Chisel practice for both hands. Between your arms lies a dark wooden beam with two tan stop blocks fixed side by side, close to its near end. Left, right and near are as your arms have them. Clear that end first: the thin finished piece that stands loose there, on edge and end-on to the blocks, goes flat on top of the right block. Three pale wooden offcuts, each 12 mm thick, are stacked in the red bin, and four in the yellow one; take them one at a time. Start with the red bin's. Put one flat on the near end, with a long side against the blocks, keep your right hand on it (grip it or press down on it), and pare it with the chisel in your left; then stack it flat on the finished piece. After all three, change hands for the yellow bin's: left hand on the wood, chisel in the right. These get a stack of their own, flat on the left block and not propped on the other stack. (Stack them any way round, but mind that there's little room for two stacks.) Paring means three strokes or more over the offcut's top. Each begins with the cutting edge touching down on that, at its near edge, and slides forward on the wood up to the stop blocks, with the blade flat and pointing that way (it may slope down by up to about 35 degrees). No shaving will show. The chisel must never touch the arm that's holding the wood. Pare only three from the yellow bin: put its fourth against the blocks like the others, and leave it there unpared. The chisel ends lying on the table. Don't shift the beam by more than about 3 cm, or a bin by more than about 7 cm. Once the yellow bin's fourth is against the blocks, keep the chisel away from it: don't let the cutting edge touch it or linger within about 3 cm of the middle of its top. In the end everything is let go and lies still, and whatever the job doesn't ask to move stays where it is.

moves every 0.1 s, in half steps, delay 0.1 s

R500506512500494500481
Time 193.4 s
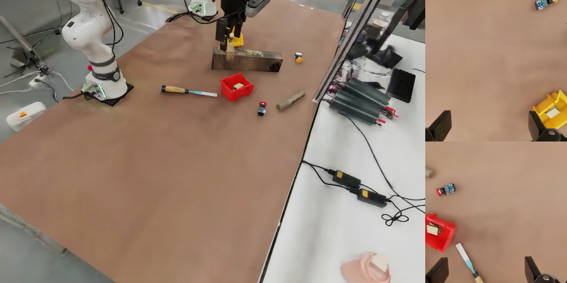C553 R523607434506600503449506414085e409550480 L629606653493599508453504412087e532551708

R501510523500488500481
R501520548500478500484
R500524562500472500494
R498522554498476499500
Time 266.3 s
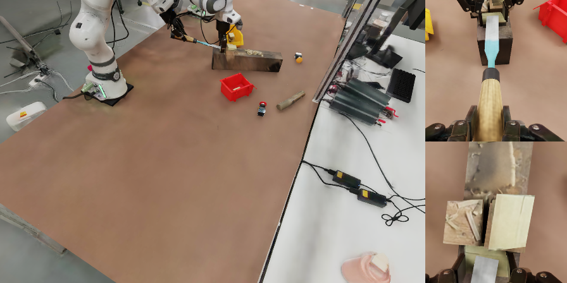C553 R526688560505600501516500401049e437565500 L477677562558581496494499400033e488574662

L514504499
L514504499
L514504499
L512502500
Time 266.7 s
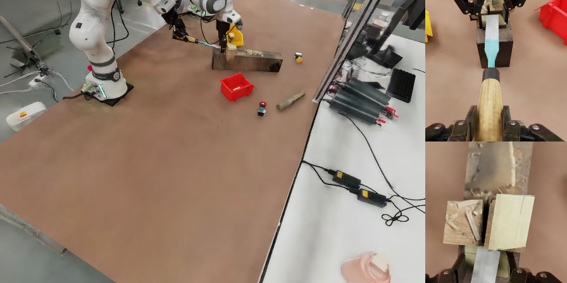C553 R527688560505600501516500401049e437565500 L479678562558581496494499400033e489574662

L507502499
L507500499
L507502499
L507500499
L507500499
L507500499
L507500499
L507500499
L507500499
L507500499
L507500499
L507500499
L507500499
L510488499
L512476500
L496470500
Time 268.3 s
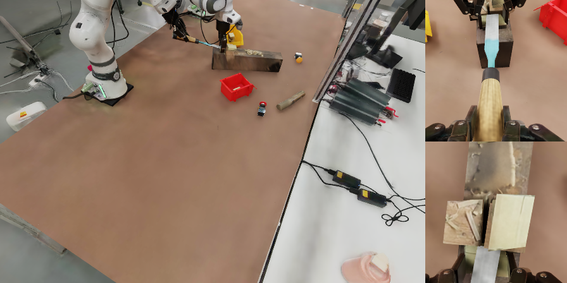C553 R527688560505600501516500401049e437565500 L480676562557582496494499400033e489573663

L477474501
L448486508501504498490
L431492517501508498490
R496492498500498500490 L428492522500510500490
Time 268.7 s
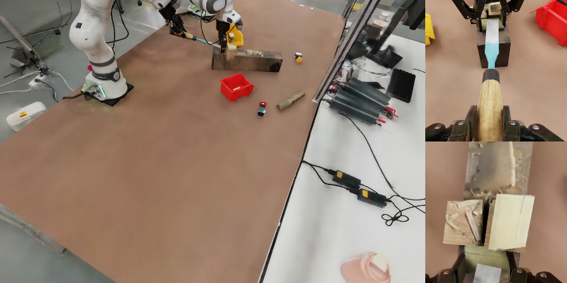C553 R527688560505600501516500401049e436565500 L470672564558581494490500401033e486572664

R490482497500496500490 L431490522500510500490
R484472496500494500490 L433488523500512500490
R481476497 L452492517500508500490
R484470496502480501490 L455494516500506500490
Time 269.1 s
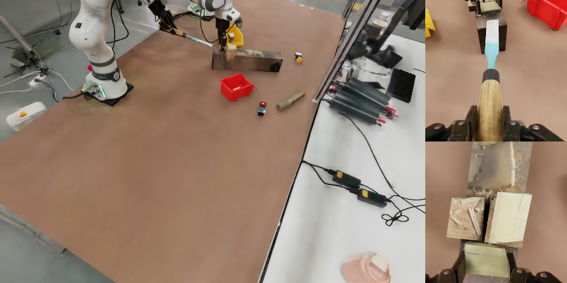C553 R525684560506600501519500402049e434563499 L459670568558581489483499401033e483572666

R490460492502464501490 L453494515500508500490
R492458489503460499490 L458494514500506500490
R492470489502462501490 L480496507
R496488495502462501490 L504498497
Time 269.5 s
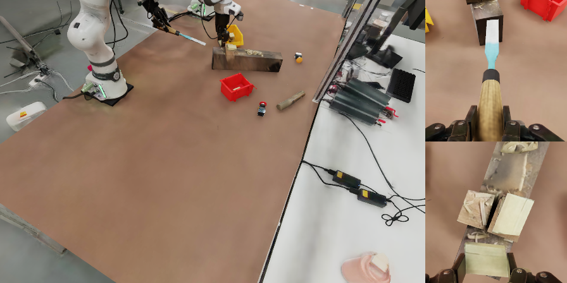C553 R524677558506600504548501412049e430560497 L453670570558581487480499402033e481571667

R504490493502460501490
R503492495502460501490 L490500501
R503494495504462502490 L494500503
R505496496504462502490
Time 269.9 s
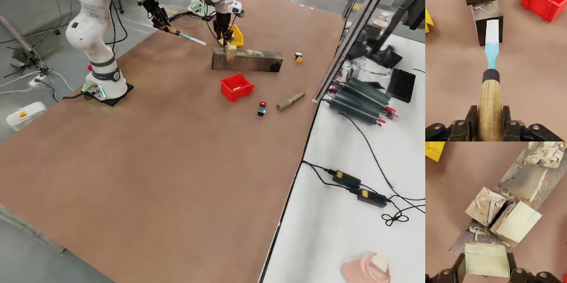C553 R526676557504600507571502430049e431560494 L453669570557581487480499402033e481571667

R507496495502460501490
R506496497502460501490
R506496497502462501490
R510496494501462503490
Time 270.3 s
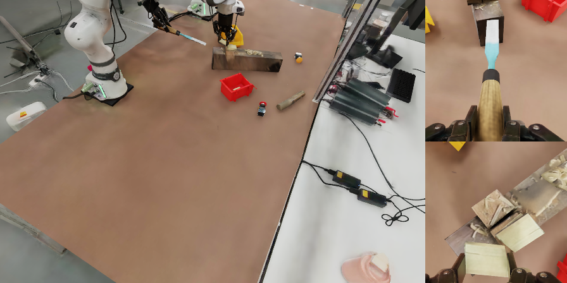C553 R528675556503600509587502450049e433561492 L453670570557581487480499402033e481571667

R514496496501460503490
R519496499501460503490
R521496500502460501490
R525498500502460501490
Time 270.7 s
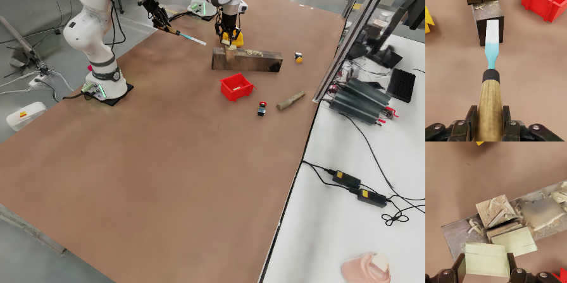C553 R533675555499600510598503481049e438565490 L453669570557581487480499402033e481571667

R527498501503462504490
R516498500501478503490
R513496500501480503490
R511496501500476500490
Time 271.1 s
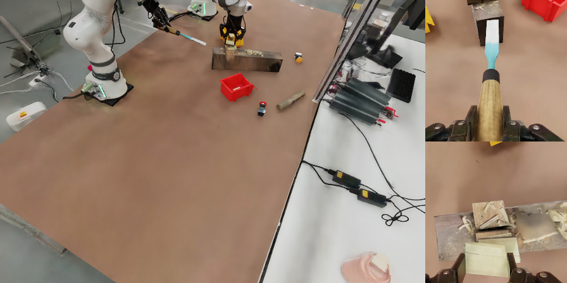C553 R536675555497599510600503498049e442569489 L453669570557581487480499402033e481571667

R514498503501478503490
R512500500502486501490
R505502503500490500490
R504504502500488500490
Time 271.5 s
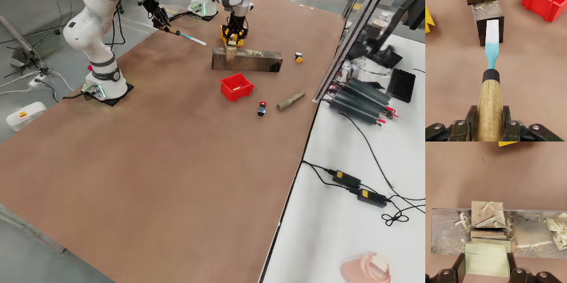C553 R539675555495599510599504511049e445572488 L453669570557581487480499402033e481571667

R504508502499488502490
R502510501
R500506500
hold
